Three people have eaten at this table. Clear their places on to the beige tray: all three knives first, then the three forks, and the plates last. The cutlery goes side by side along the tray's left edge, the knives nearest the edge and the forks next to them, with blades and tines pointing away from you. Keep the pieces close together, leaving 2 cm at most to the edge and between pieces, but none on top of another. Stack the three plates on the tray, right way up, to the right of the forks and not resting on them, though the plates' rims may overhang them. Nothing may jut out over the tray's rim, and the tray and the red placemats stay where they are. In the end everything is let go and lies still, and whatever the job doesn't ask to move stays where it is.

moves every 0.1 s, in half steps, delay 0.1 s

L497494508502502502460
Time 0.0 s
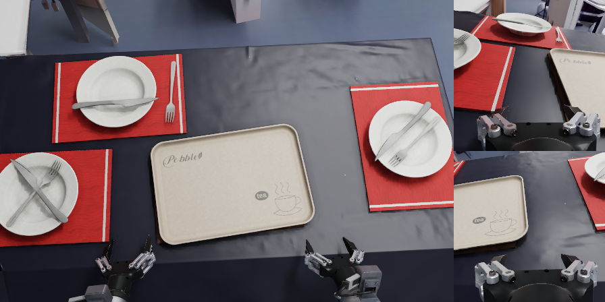C569 R562798309485567573599512509090e608739171 L447800310503554584598481509090e442747158

L496488516502504502460
L487482555501522510460
L480476588500540518472e356514596
L462470616505550527483e319494632
L461474624507554529493
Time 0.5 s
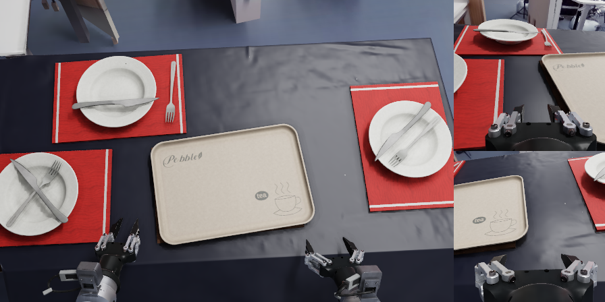C569 R562798309485567573599512509090e608739171 L445796323516554583599489488036e425748171

L460480620503552527500
L458478618501552526500
L459480608497546526500e403438658
L460484598493540527500e432444649
L465486591491536527500
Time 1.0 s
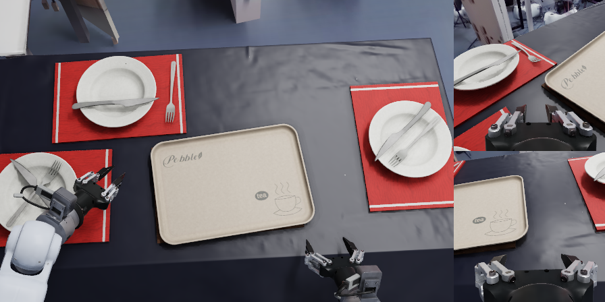C569 R562798309485567573599512509090e608739171 L438790350540560569582510444032e395739209

L465482589491532527500
L465482591493536529500
L467478593495540530500
L465480595490540531500
L463482594488540535500
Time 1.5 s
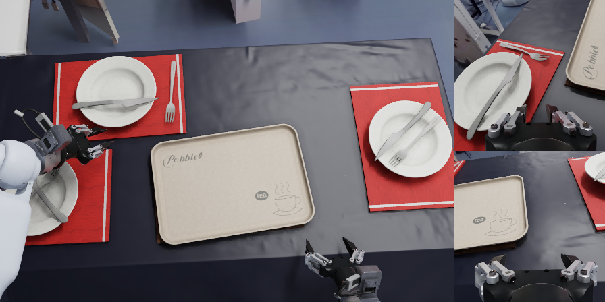C569 R562798309485567573599512509090e608739171 L431787371543576548552523418032e393730244

L465484589487540539500
L464488580485538539500
L472496567486532533500
L476504554489526529500
L481514528492512519500
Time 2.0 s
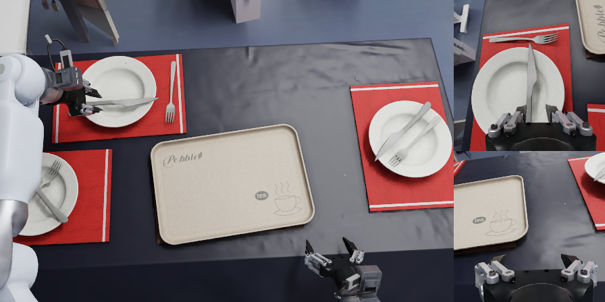C569 R562798309485567573599512509090e608739171 L425785391529592525511523403032e409717280

L492514513497502508500
L492512501
L496504500e500488504
Le500488504
L494500499
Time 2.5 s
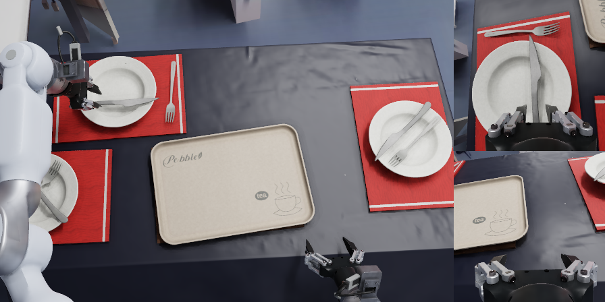C569 R562798309485567573599512509090e608739171 L424788394525594522506521403032e415712286

hold
hold
hold
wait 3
L505514507
L511530511
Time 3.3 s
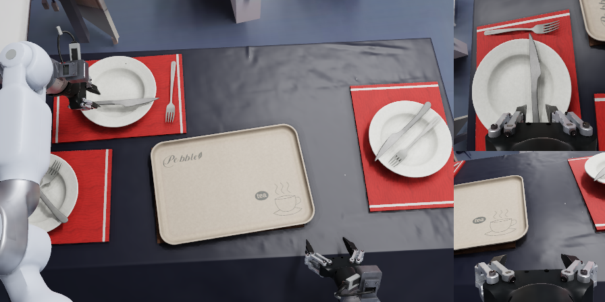C569 R562798309485567573599512509090e608739171 L423788394524594522507521403032e415712287

L513538510
L509538507
L504528502
L502518500
L500508500498498500467
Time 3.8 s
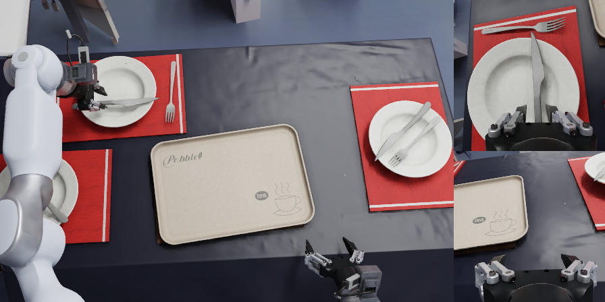C569 R562798309485567573599512509090e608739171 L426795396524594523507522403032e420713290

L500504498498500500467
L500500500500500500479
L500500500500500500488
L500500500500500500488
L500500500500500500488
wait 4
L500490500
L500480500
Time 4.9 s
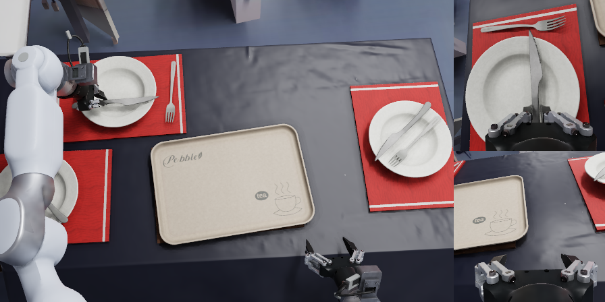C569 R562798309485567573599512509090e608739171 L426795396524595522507521402013e419713289

L510456485501498494490
L519438472501496488490
L530454451504488482490
L544476435505480478490
L547496425502470480490
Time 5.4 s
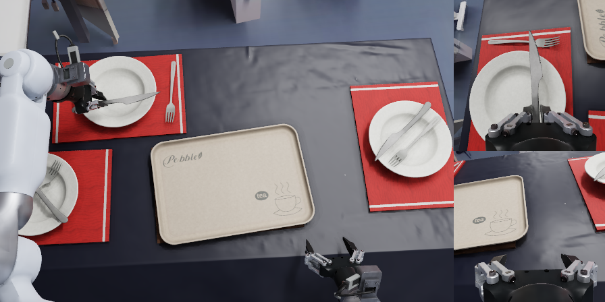C569 R562798309485567573599512509090e608739171 L429786389531592525518521404013e408716279

L551498429502460482490e433530400
L547502439501462490490e453520420
L537506446498468498490
L535502462498476498490
L526500471498482500490
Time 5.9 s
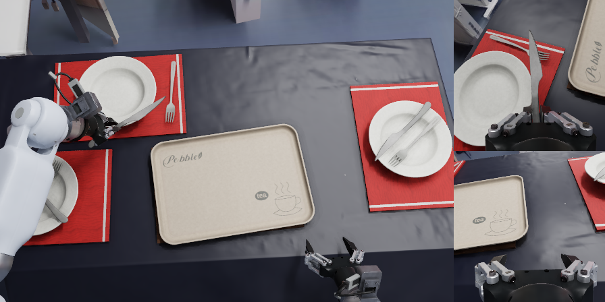C569 R562798309485567573599512509090e608739171 L438786374529588536551517416013e395721259

L519500476500484498490
L517502474500484498490
L498508466500480504490e460346501
L495514459498478504490e476380499
L507512459498480504490
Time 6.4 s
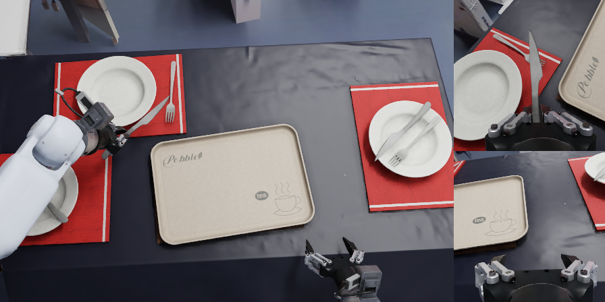C569 R562798309485567573599512509090e608739171 L443786369526587542566516426013e388702257

L516506464500480504490
L523508458498478504490
L523508456495474505490
L528508453493474507490e520444533
L532506453493474509490
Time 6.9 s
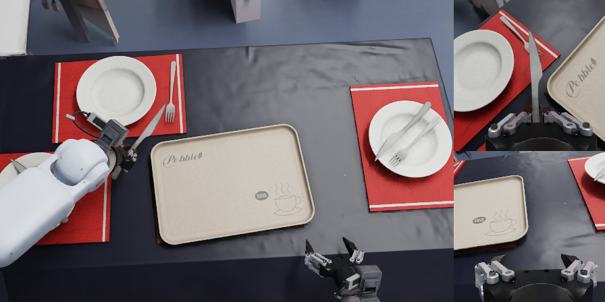C569 R562798309485567573599512509090e608739171 L447788360513589544581516444013e388686260

L534508452491472511490
L539510446487472509490e533478548
L541508446491468507490
L536508448495462505490
L548514435492454501490
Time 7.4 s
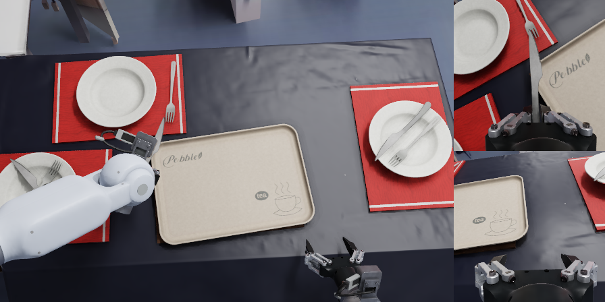C569 R562798309485567573599512509090e608739171 L455790347493592538594519470013e395680271

L555516428490446499490e551506560
L552518434493448495490e543514547
L543520443493452491490
L524520465495472493490
L512516487496490496490
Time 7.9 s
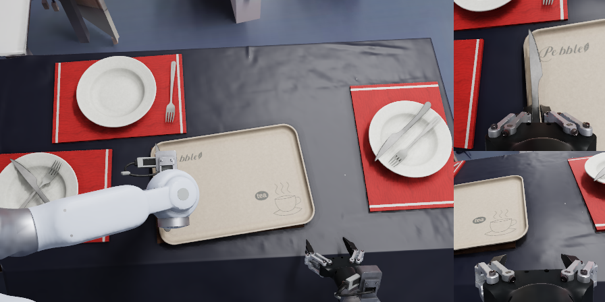C569 R562798309485567573599512509090e608739171 L465795331482595525598515513013e404683281

L500510496
L500504500
hold
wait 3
L498512498
L496526498500502500490
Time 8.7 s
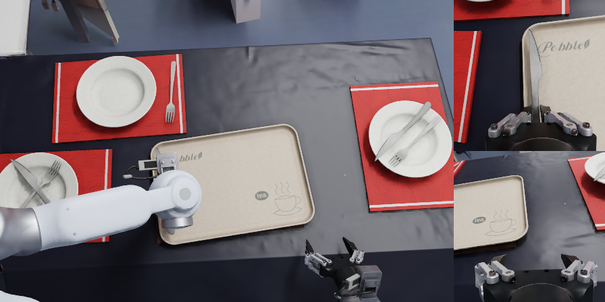C569 R562798309485567573599512509090e608739171 L466797330483596524598513516013e405685282

L495530495
L496528496
L498520498
L500514498
L500502500500502502514
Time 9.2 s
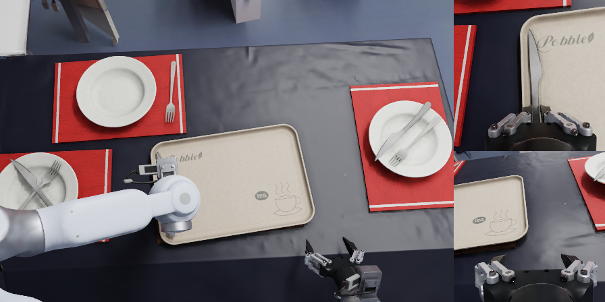C569 R562798309485567573599512509090e608739171 L466802330483596524598513515013e405688282

L500494500500502502508
L498494500500502500506
hold
hold
hold
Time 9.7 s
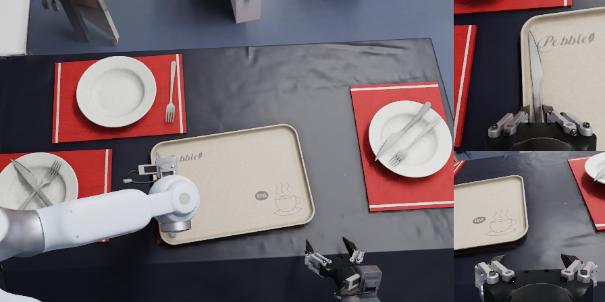C569 R562798309485567573599512509090e608739171 L466802330483596524598513515020e405687282

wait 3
L502490500
L502480498
L466466498502490500511
L430458498502480498511
L393460500502472498508
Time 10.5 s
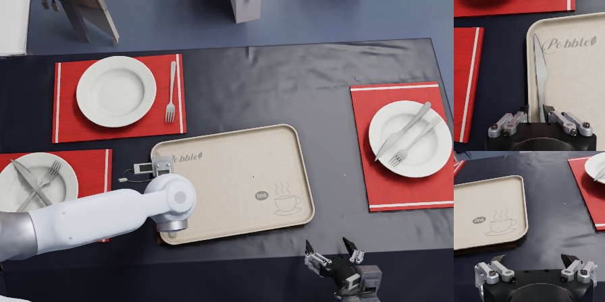C569 R562798309485567573599512509090e608739171 L462797329483596523597513518026e401685278

L377464500500470498500
L365470498500470496500e433508400
L363472502502470496500e439516398
L363476502502468498500
L365476502500468498500
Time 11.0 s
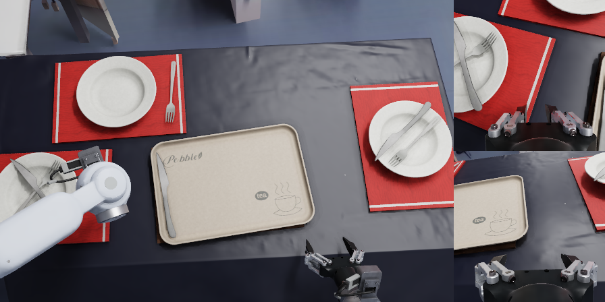C569 R562798309485567573599512509090e608739171 L430789329480596520590510543031e386684256

L363480502500468496500
L359484503502468496500e478516431
L385496503502472498500e486518452
L409508501502476498500
L451514502500488498500
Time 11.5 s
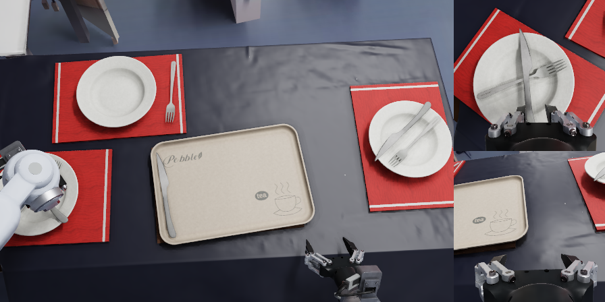C569 R562798309485567573599512509090e608739171 L399786329478596515577507564031e380686240

L476516501500494500500
L494510501
L498506498
hold
hold
